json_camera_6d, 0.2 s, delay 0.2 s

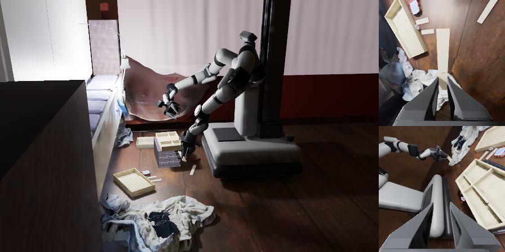R -79 -62 2096, 39 53 -76, -55 79 27, 35. L -27 155 1721, -33 92 23, 92 25 31, 17. Camera 913, 0 -94 -34
{"right": {"position": [-0.079, -0.062, 2.096], "rotation": [-0.738, -0.313, -0.598, -0.551, 0.790, 0.268], "gripper": 0.035}, "left": {"position": [-0.027, 0.155, 1.721], "rotation": [-0.228, -0.313, 0.922, 0.917, 0.249, 0.311], "gripper": 0.017}}

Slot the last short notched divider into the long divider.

{"right": {"position": [-0.094, -0.067, 1.995], "rotation": [-0.573, -0.201, -0.795, -0.629, 0.730, 0.269], "gripper": 0.023}, "left": {"position": [-0.052, 0.061, 1.742], "rotation": [0.034, -0.224, 0.974, 0.825, 0.557, 0.099], "gripper": 0.010}}
